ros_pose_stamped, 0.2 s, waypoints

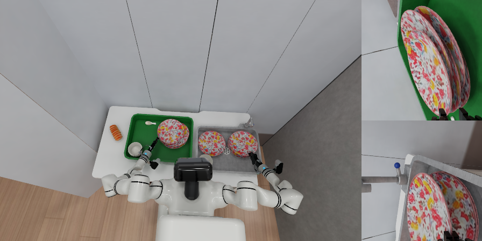R 324 -424 95, 79 32 -53, -49 -19 -85, 3. L 397 254 85, 88 -31 -36, -24 37 -90, 24. Camera -120 48 1435, 46 3 -89, 6 -100 0
right_pose: {position: {x: 0.3245, y: -0.4245, z: 0.0948}, orientation: {x: -0.724, y: 0.489, z: -0.272, w: 0.404}}
right_gripper: {position: 0.0027}
left_pose: {position: {x: 0.3974, y: 0.2539, z: 0.0850}, orientation: {x: -0.379, y: 0.733, z: -0.412, w: 0.386}}
left_gripper: {position: 0.0236}

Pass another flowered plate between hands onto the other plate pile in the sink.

right_pose: {position: {x: 0.3248, y: -0.4254, z: 0.0952}, orientation: {x: -0.724, y: 0.489, z: -0.272, w: 0.404}}
right_gripper: {position: 0.0000}
left_pose: {position: {x: 0.4004, y: 0.2533, z: 0.0830}, orientation: {x: -0.378, y: 0.733, z: -0.413, w: 0.387}}
left_gripper: {position: 0.0243}
